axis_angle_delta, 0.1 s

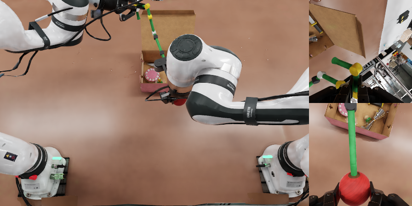R 193 -64 277, 9 -5 -99, 29 -95 8, 53. L 534 74 384, 27 -82 -51, 80 -10 58, 11. Camera -121 20 1020, 37 1 -93, -1 -100 -1

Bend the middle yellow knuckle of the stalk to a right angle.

right position: 0.1 0.2 -0.1; rotation: 0.21 0.86 0.47 0.5; gripper: 1.3
left position: -0.4 0.1 0.0; rotation: -0.05 -0.02 -1.00 0.6; gripper: 0.0
